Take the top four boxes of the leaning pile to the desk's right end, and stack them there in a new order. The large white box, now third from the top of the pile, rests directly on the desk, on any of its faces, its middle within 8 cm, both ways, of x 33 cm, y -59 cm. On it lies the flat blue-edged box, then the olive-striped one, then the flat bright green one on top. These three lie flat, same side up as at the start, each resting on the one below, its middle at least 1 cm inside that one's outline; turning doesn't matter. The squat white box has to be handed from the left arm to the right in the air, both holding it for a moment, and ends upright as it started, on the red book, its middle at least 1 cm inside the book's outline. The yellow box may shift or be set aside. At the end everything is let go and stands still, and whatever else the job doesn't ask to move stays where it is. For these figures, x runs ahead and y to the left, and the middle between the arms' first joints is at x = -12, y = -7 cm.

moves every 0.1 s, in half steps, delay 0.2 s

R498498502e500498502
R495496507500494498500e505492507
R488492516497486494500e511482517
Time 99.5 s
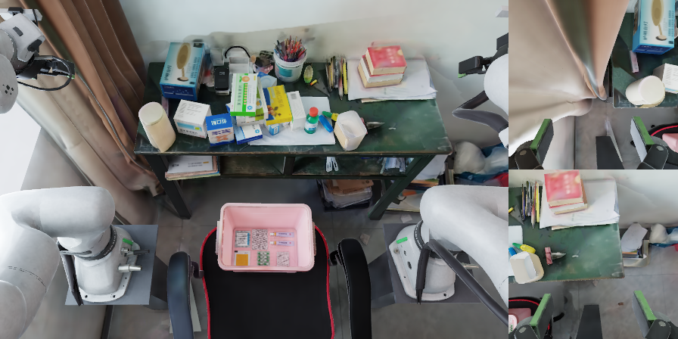C564 R640681403501589546600500499091e624635255 L373680404500587548600499500090e389636255

R481488525495478493500e516470528
R476484532494472489500e518462540
R471480537494468487500e519460546
R462480542492462487500e520456554
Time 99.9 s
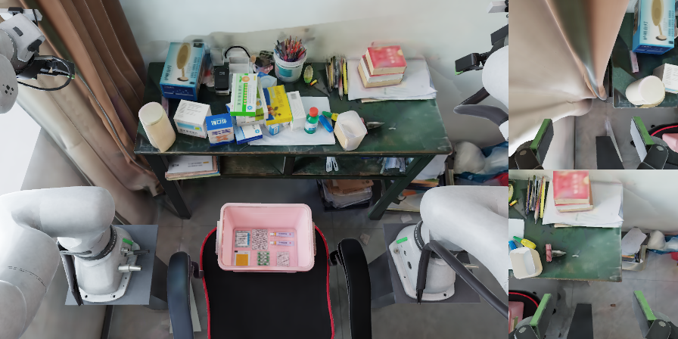C564 R637679408500590544599493514091e626630260 L373680404500587548600499500090e389636255

R455480551492456485500e522452566
R446480558491452483500e519450576
R436484560491448483500e516452583
R424486564491444481500e511454589
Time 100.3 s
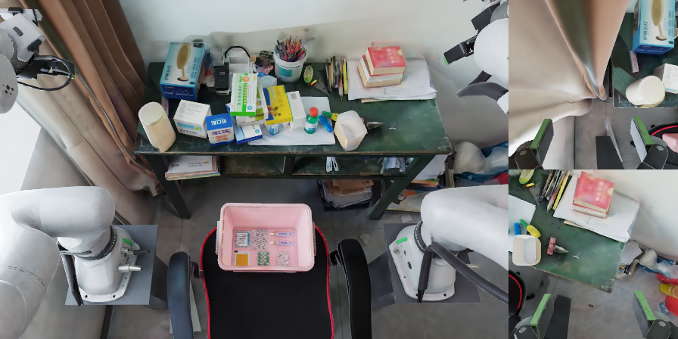C564 R629675416498592539590485541091e630623271 L373680404500587548600499500090e389636255

R415490569491440481500e504456598
R403496569491436481500e495462606
R392504566491434481500e488468609
R382510564491432481500e480476610
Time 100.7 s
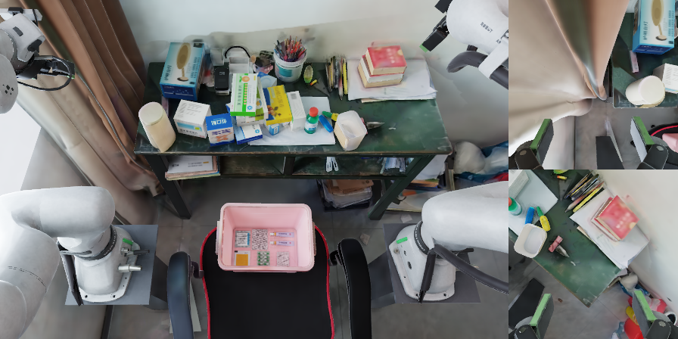C564 R611673430496594533560476577091e632614289 L373680404500587548600499500090e389636255

R371518559491430481500e470484614
R364526554491430483500e460492611
R359532545492430485500e453500606
R353540534492428485500e446508601
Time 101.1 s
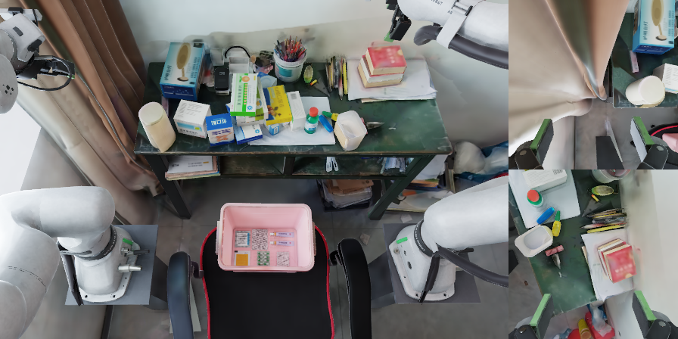C564 R581678444495597523502477597091e625609314 L373680404500587548600499500090e389636255

R350546522492428485500e439516596
R350554512492430487500e432524589
R353558503490434489500e431532579
R357562492491436491500e427536569
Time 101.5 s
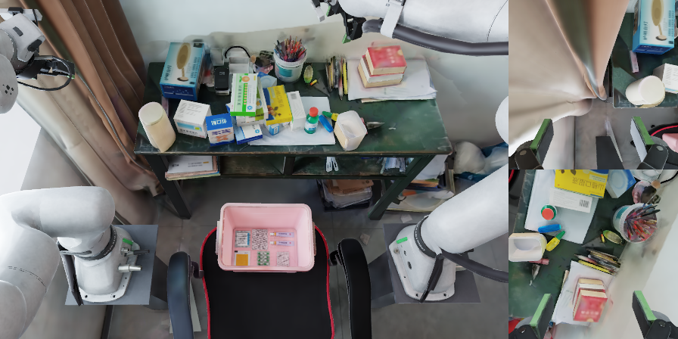C564 R549689448495599515448485584091e613612334 L373680404500587548600499500090e389636255

R362562486493438491500e426540559
R374564478493442493500e430542549
R385562472493446493500e433544542
R396560467493450493500e438544533
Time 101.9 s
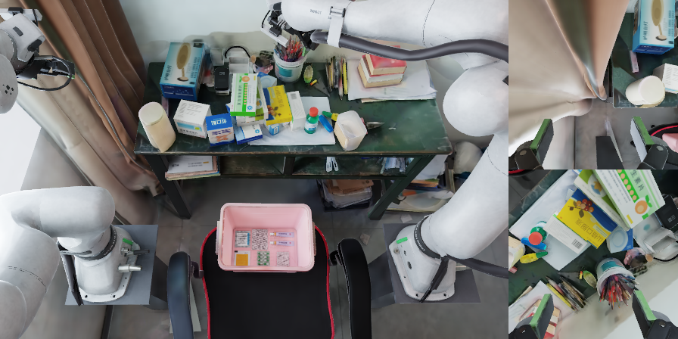C564 R522701445496600508417492555091e600619346 L373680404500587548600499500090e389636255

R408556465493456495500e445542524
R422550467495460497500e452538519
R437542471495468497500e460532514
R452534477496476499500e469528511
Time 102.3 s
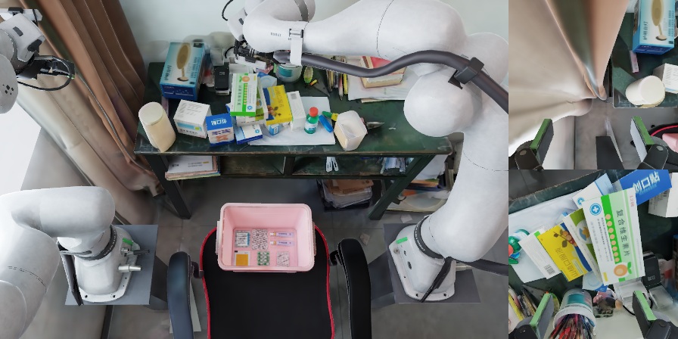C564 R499716436499600502402499518091e587628352 L373680404500587548600499500090e389636255

R465524483498482498500e477522507
R480514491498490500500e488512504
R494502499e494504501
hold
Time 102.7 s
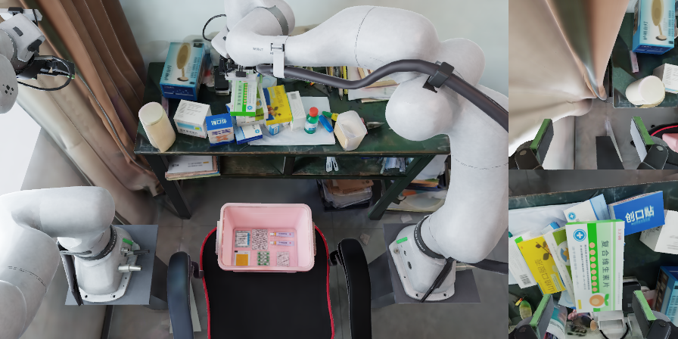C564 R491721432500600500400500505091e581633354 L373680404500587548600499500090e389636255

hold
hold
hold
hold
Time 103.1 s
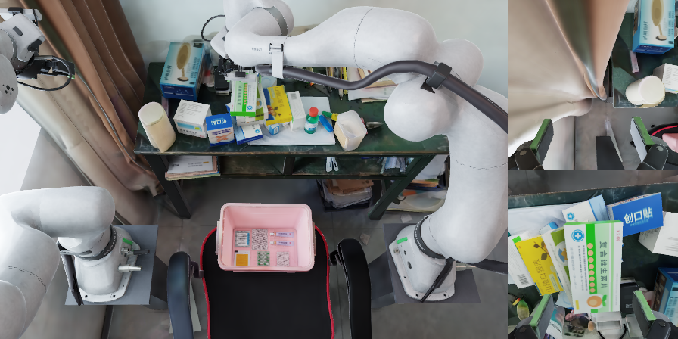C564 R491721432500600500400500504091e581634354 L373680404500587548600499500090e389636255

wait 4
R496530503
R495552507
R493562509
R497532507
R500516500
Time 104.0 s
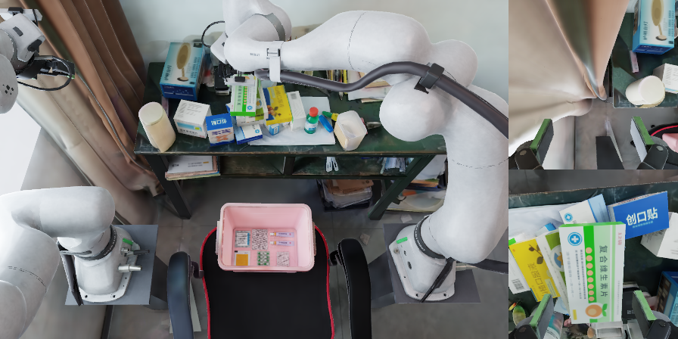C564 R490730433500600499400500504091e579635355 L373680404500587548600499500090e389636255

R500520500
R500530500
R498522502
R500512500
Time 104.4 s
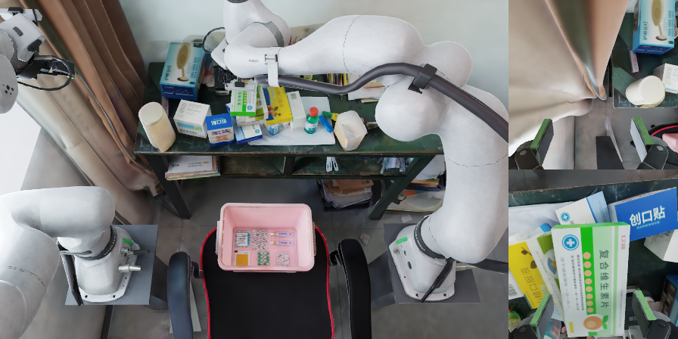C564 R490734433500600499400500504091e578637356 L373680404500587548600499500090e389636255

R500510500
R500516500
R500518500
R500516500
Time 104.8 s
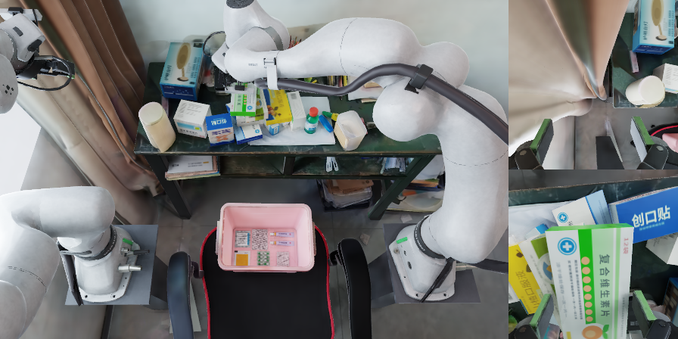C564 R490737433500600499400500504091e578638357 L373680404500587548600499500090e389636255

R500510500
hold
hold
hold
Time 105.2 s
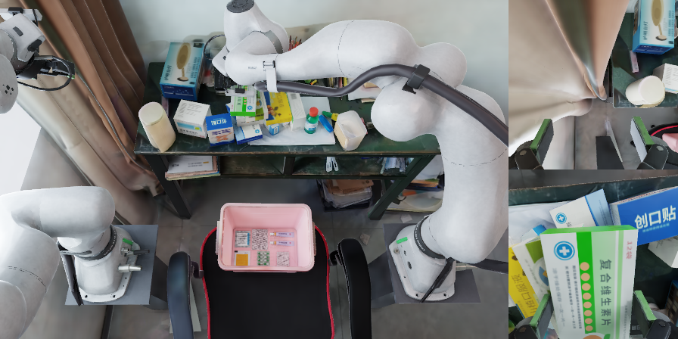C564 R490739433500600499400500504091e577639357 L373680404500587548600499500090e389636255

hold
R500502500500500500460 L526504500
R500502500500500500460 L554508498
R500500500500500500460 L572510498
R500500500500500500460 L566510498
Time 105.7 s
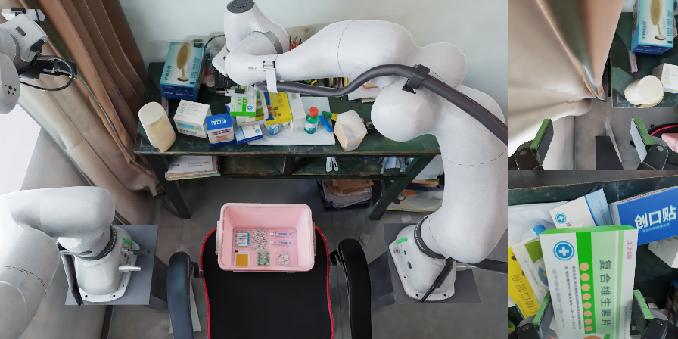C564 R490739433500600500400500504078e577639357 L378681404500588548600500500090e389636254

R502500500500500500460 L563510501
R500500500500500500460 L565510501
R502470500500500500460 L559508500
R502440500 L550508499
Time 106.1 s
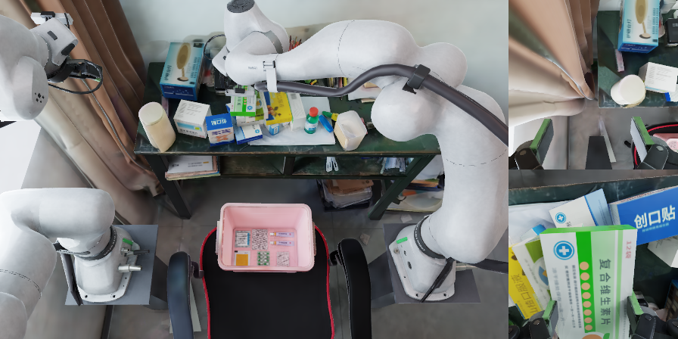C564 R490739433500600500400500504075e578638357 L392683404500588548600500500090e388637253

R504426499 L540506500
R528440498 L543506502
R548458499 L549508501
R551464501 L545506502
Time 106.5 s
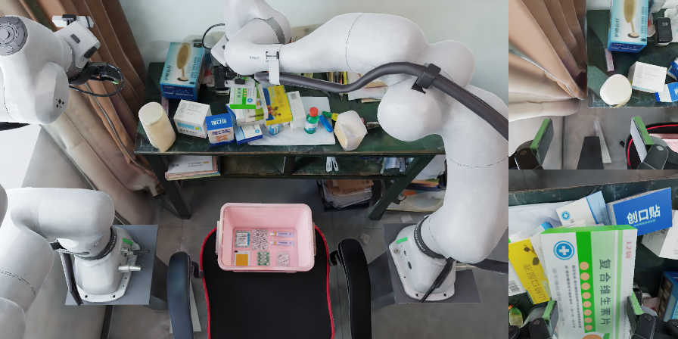C564 R492727433500600500400500504075e581634355 L401685404500588548600500500090e387637253

R552470496 L542506500
R556486494 L541504502
R560492497 L543506502
R534490499 L525502502
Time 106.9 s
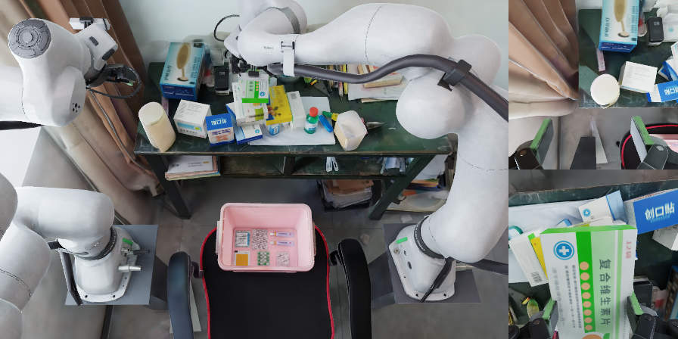C564 R502722433500600500400500504075e586629352 L409686403500588548600500500090e387636254

R524492497 L518502501
R524496499 L520502501
R532492499 L524502500
R526488498 L518502501
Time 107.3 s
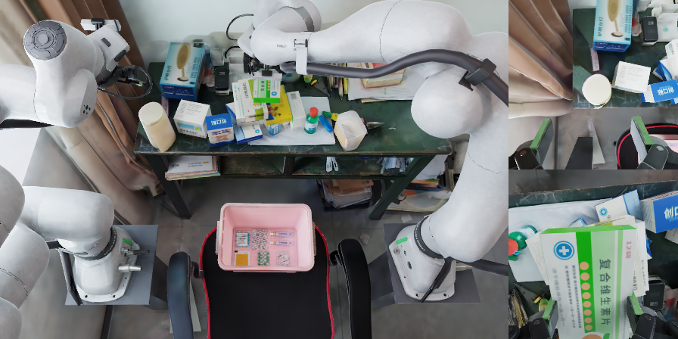C564 R510721433500600500400500504075e591624349 L415687403500588548600500500090e387635256

R516492498 L512500502
R514496500 L512502502
R514496500 L512500502
R514494498 L512500500
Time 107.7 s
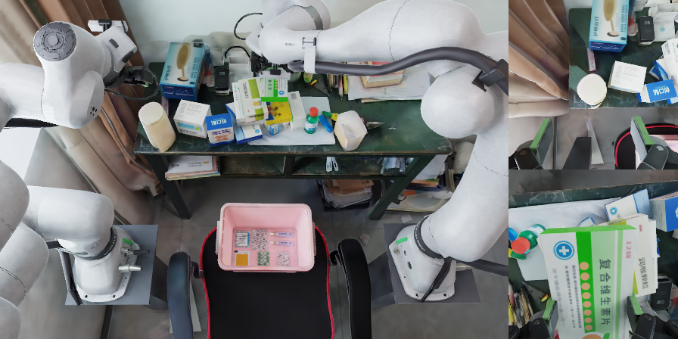C564 R515720433500600500400500504075e594622348 L418688403500588548600500500090e387634256

R514492498 L512500500
R512494500 L510502501
R506496499 L506500501
hold
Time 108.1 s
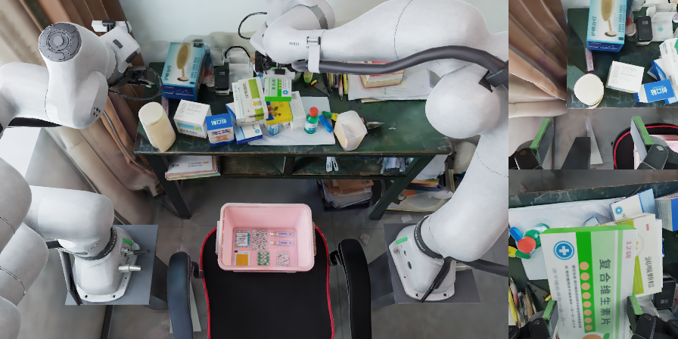C564 R518720433500600500400500504075e595621347 L420688403500588548600500500090e387634257

hold
R500496500
R500496500
hold
hold
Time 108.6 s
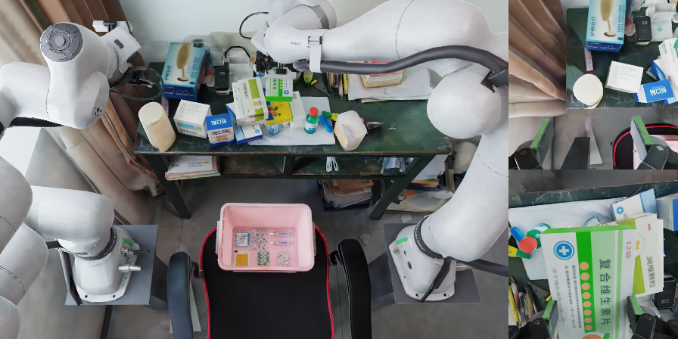C564 R517719433500600500400500504075e596621347 L420688403500588548600500500090e387634257

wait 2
R514500512500504498490e503500504
R549504543500514500490e512502512
R602510586500528500490e524504527
R651516618500538500490e538504537
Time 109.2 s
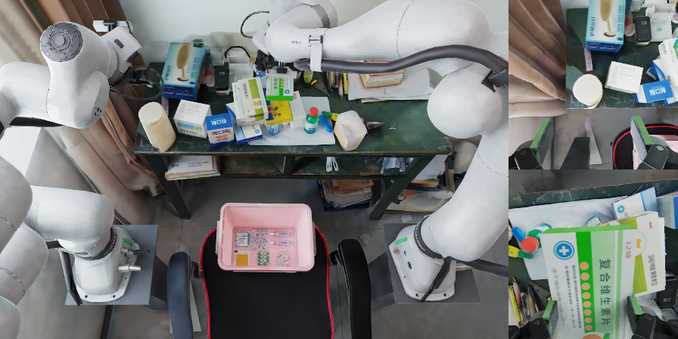C564 R521719436500600499400500509075e598621348 L420688403500588548600500500090e387633257

R684520623500546500490e547506542
R707520617500552500490e554506541
R727520602500554500490e562506537
R730522582500552500490e565506533
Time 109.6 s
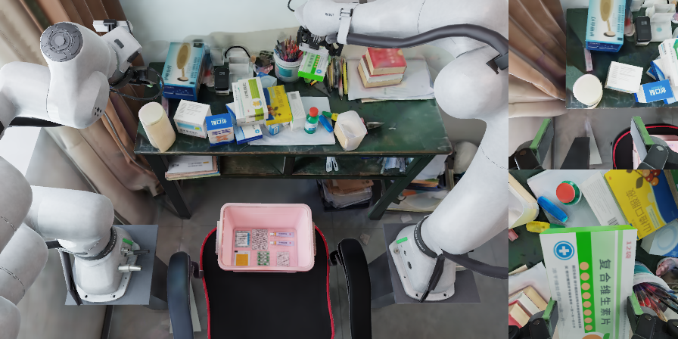C564 R561723461500600499410500543075e607622355 L420688403500588548600500500090e387633257

R715520558500548500490e562506525
R685516536502540500490e553504517
R640512520502530500490e540504510
R580508509500518500490e523502507
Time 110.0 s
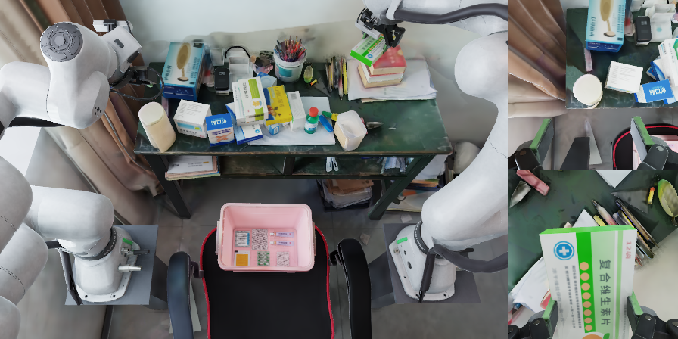C564 R604726473499600499429500570075e618623360 L420688403500588548600500500090e387633257

R521504503500506500490e507502505
R492502503
R494502503
R503502504
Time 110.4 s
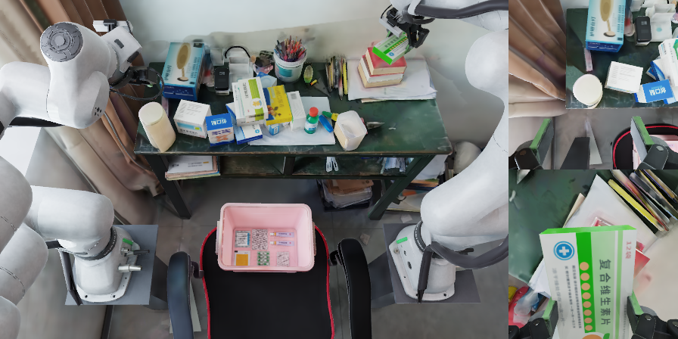C564 R618728475499600500437500578075e623623361 L420688403500588548600500500090e387633257

R503502504
hold
hold
hold
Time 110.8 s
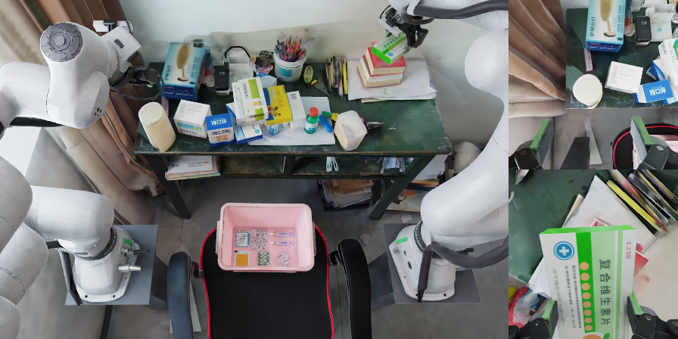C564 R618728475499600500437500578075e623623361 L420688404500587548600499500090e386632258

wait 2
L504500501e499496504
L517498506498500498500e492484515
L534494511495502495500e485468535
L551490519491502493500e478452556
L562490525489502492500e476442572
L573494532487500492500e479438590
L582498537487498492500e483438604
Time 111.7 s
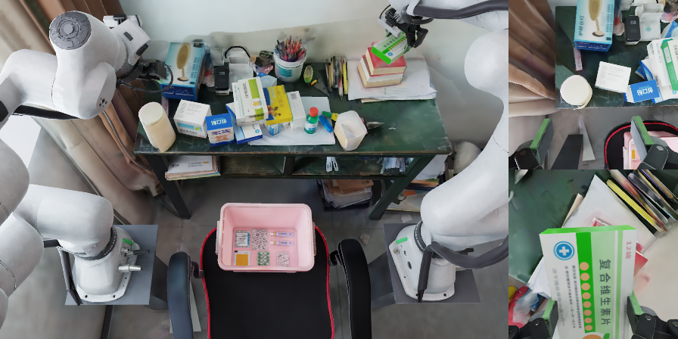C564 R618728475499600500437500578075e623623361 L431687407505590544600494499090e384625268

L591504541487498494500e491442619
L597514544485496496500e505448629
L600528548483494496500e520458637
L602540550484494498500e534470638
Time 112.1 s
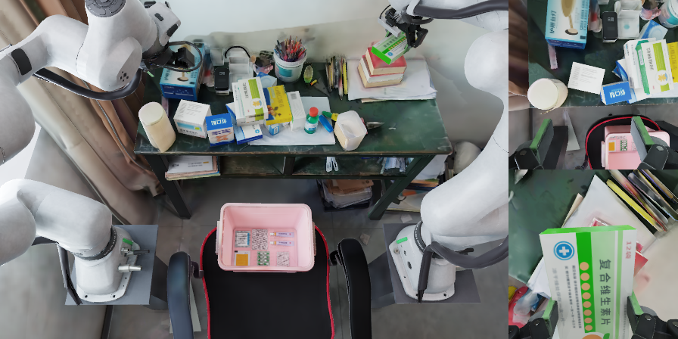C564 R618728475499600500437500578075e623623361 L447688413509593536599489501090e383615287

L604552546486492502500e548484633
L601562542489492506500e559498625
L599572538491492507500e569510613
L590576535493490507500e573520600
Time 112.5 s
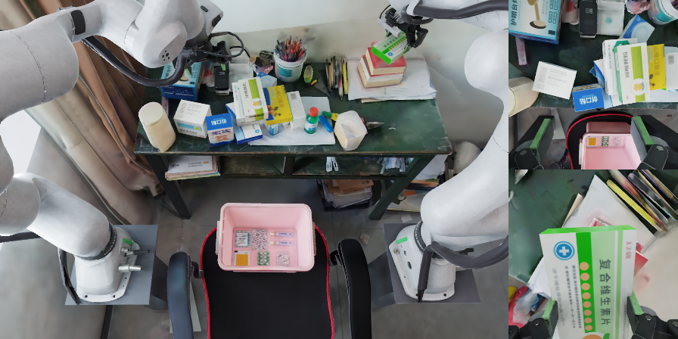C564 R618728475499600500437500578075e623623361 L470698422508596525599489508090e391609315

L583578528495492509500e575528584
L576576519497494508500e573532568
L563570513499494508500e566534551
L546556511501494508500e552530537
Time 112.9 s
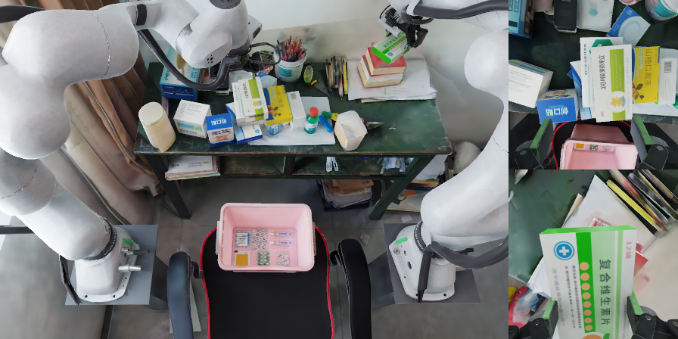C564 R618728475499600500437500578075e623623361 L489716428502598520599495514090e406614335

L530540510503496506500e536522525
L515520508e520514513
L503504506e507504503
L497496505
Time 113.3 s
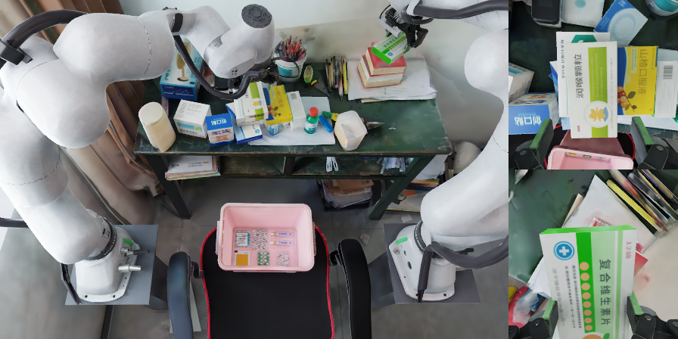C564 R618728475499600500437500578075e623623361 L499728429497598520599499517090e416619343

L496496503
L496496501
L496496503
L496498501
hold
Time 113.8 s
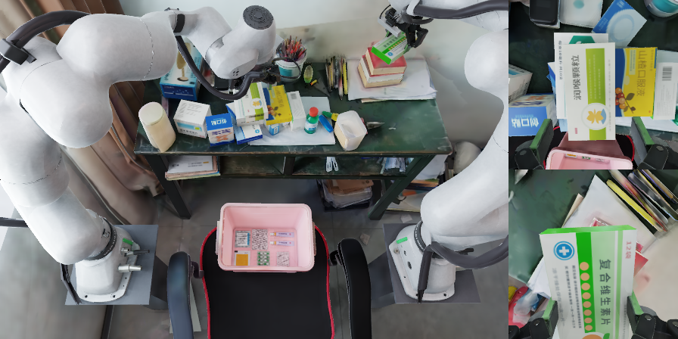C564 R618728475499600500437500578075e623623362 L499728429497598521599499517090e417620344

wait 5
R500530500 L499526508
R500554500 L498548512
R500564500 L501558518500498500500
R500534500 L502532512
R500518500 L501514508
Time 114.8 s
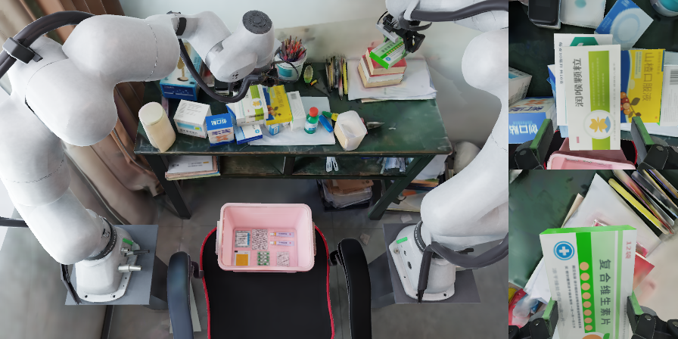C564 R618737475500600499437500578075e622625364 L498736431496598520598500517090e419621345

R500522500 L501516506
R500532500 L501526506
R500526500 L503524508
R500508500 L503510506
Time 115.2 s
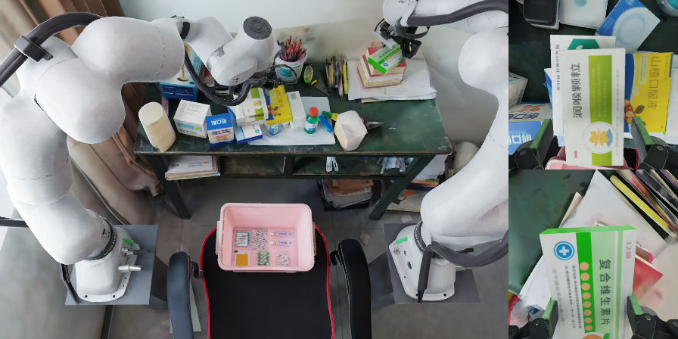C564 R618742475500600499437500578075e622626366 L498740432496598520598500518090e420623347

R500504498 L501506504
R500506498 L501512504
R500508498 L501518506
R500508500 L503518506
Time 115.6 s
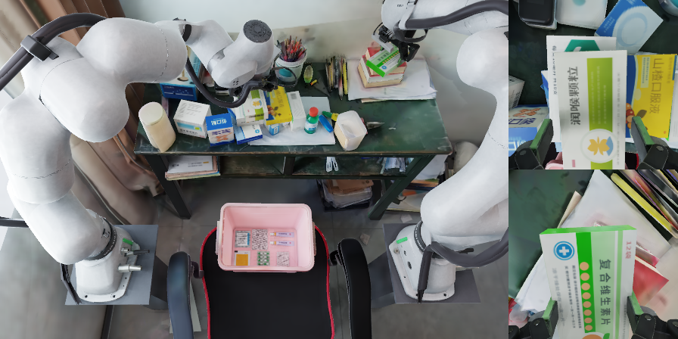C564 R618744475500600499437500578075e622627367 L498742433496598520598500518090e421624348

R500508500 L503514506
R500506500 L503508504
L503506504
L503502504
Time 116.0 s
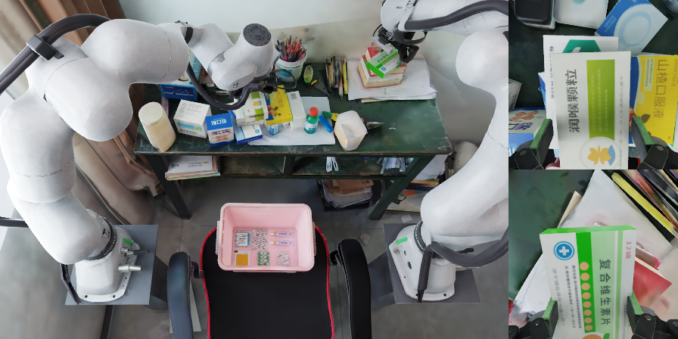C564 R618745475500600499437500578075e622628367 L498745433496598520598500518090e422625349

L503502504
hold
hold
hold
hold
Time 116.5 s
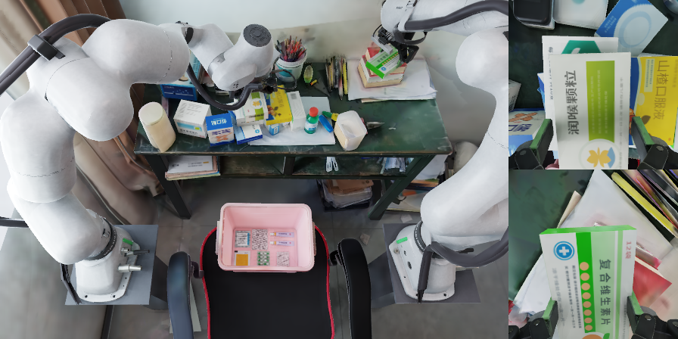C564 R618745475500600500437500578075e622628367 L498745433496598520598500518090e422625350

hold
hold
R500500500500500500516 L500500500500500500460
R500500500500500500516 L500502500500500500460
R500498500500500500516 L500500500500500500460
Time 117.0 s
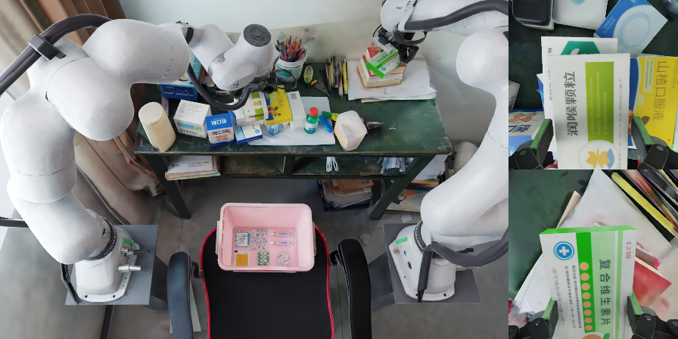C564 R618745475499600500437500578075e622628367 L498745434496598520598500518087e422625350

R500494500500500500509 L500500500500500500460
R500462498 L498502500500500500460
R500434498 L498500500500500500460
R499416496 L498500500500500500460
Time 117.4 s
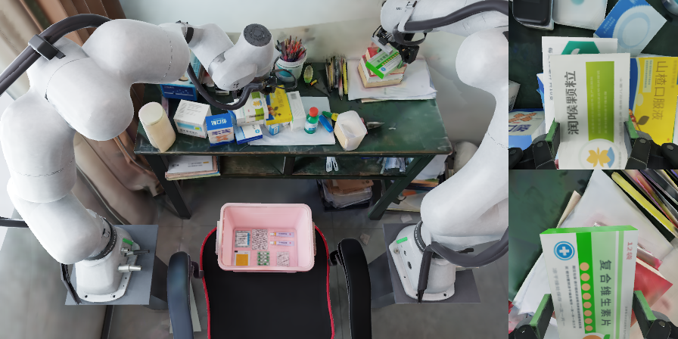C564 R618745475499600500437500578091e622627367 L498745434496598520598500518070e422625350

R491424467503494495500 L514470502
R483432442509490491500 L533438505
R479444424512488488500 L556446508
R482456430512490488500 L564480509
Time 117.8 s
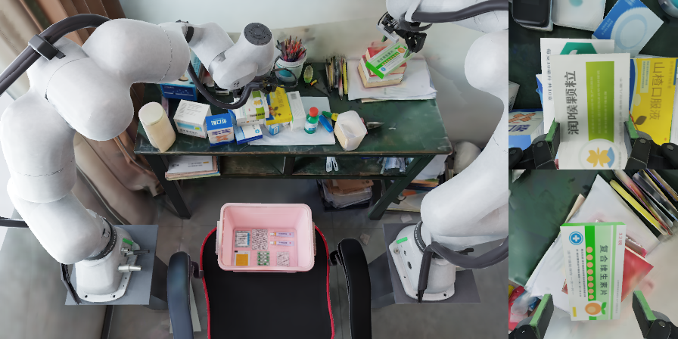C564 R617730472501600502435499576091e622622359 L500742434497598521598499518070e423626350

R489472441511492490500 L567512513
R486472443511490490500 L565514515
R485464438511490490500 L558504512
R485466436511492490500 L556510508
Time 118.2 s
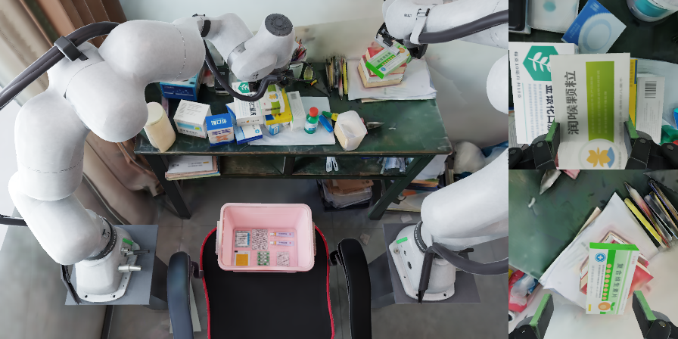C564 R613722459508599511429498570091e622613341 L513740437497598521598500518070e429631353

R485468438511490490500 L535528505
R485468440511490490500 L512534502
R485466440511492490500 L500536500
R487466437511490490500 L502522500
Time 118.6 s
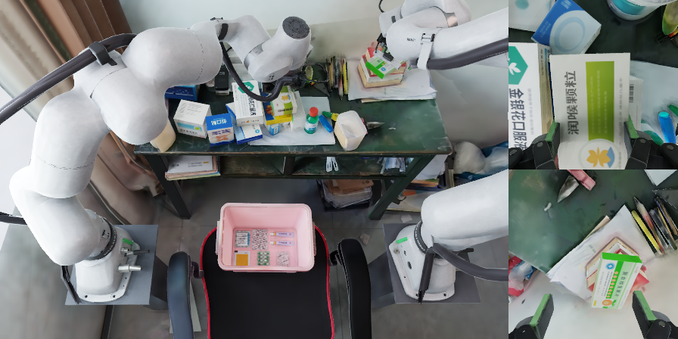C564 R610715446513597519423498564091e623609324 L521745438496598520598500518070e435638356

R487468439511490490500 L502510498
R488470443511492492500 L502502500
R491480465507496495500
R494484473505496495500
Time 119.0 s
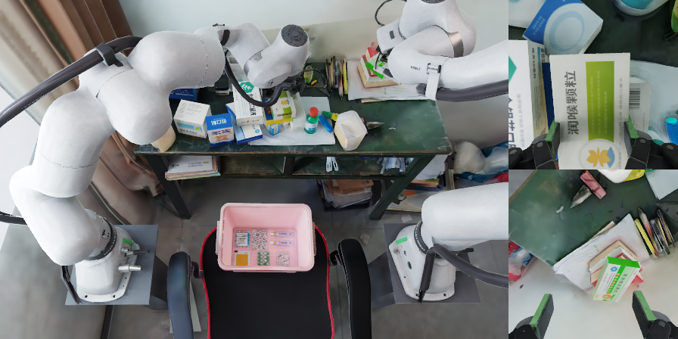C564 R606709434518594528418499557091e624609307 L521750438496598520598500518070e436640357

R495486477503496495500
R494482471505496495500
R496482472
R497488480504498497500
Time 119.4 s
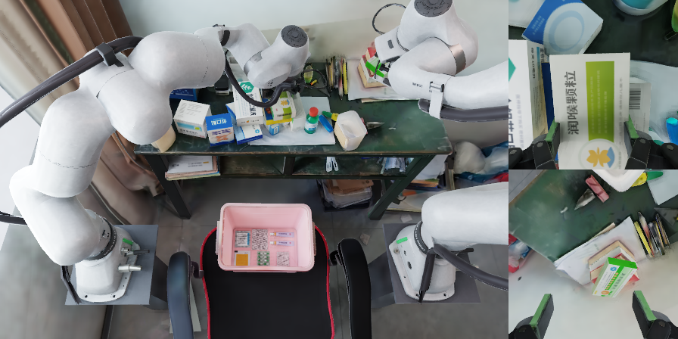C564 R604706428520593532416499554091e625611298 L521750438496598520598500518070e436641357

R498490484
R498490484502498498500
R498490486502498498500
R498490486502498498500
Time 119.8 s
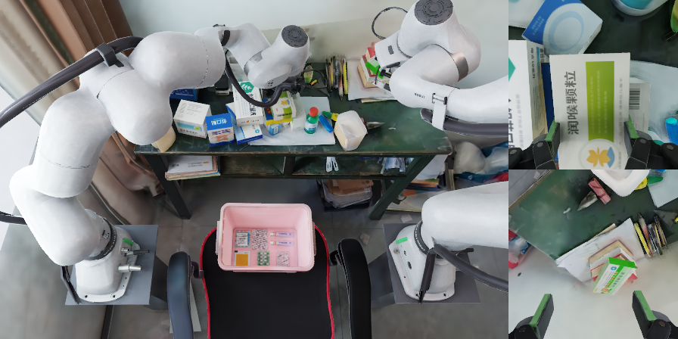C564 R603704424521591535415499553091e626612292 L521750438496598521598500518070e436641357

R500492486502498498500
R501492490
R501494496
R502496500
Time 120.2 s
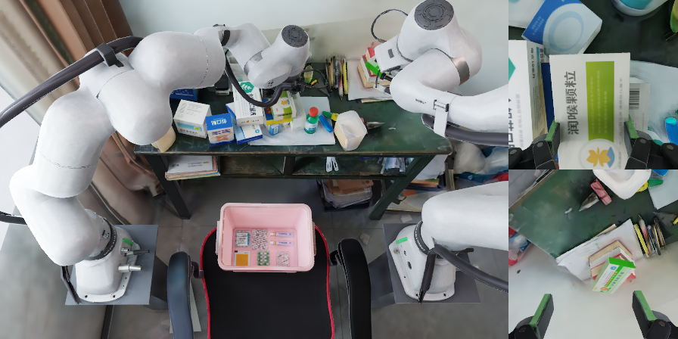C564 R603703422521591536414500551091e627613289 L521750438496598521598500518070e436641357

hold
hold
L500500498500500500520
L500498498500500500520
L500498500500500500520
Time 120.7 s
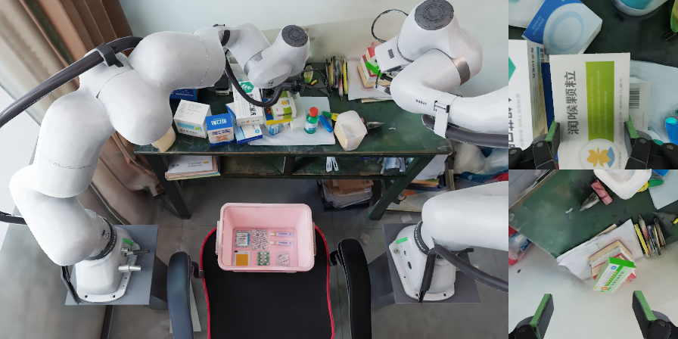C564 R603702422521591536414500551091e627613288 L521750438496598520598500518070e436640357

L498496500500500500514
L493454505
L487408510
L463422526492502499500
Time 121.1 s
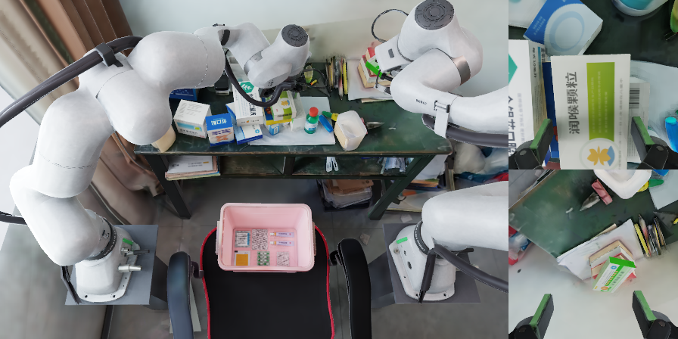C564 R603702422521591536414500551091e627613288 L521748439496598521598500518090e435639357

L449476536488504500500
L444518549488504498500
L470506531493502497500
L471488522492502497500
